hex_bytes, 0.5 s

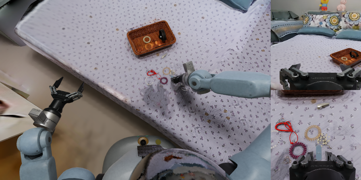R 243 899 391, -15 89 42, 94 0 35, 33. L -286 662 283, 25 26 93, 97 -3 -25, 104. Camera 926, 0 94 33, 100 0 0

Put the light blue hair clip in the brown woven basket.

7FC7F38008028017FEFFF800800800800800800000
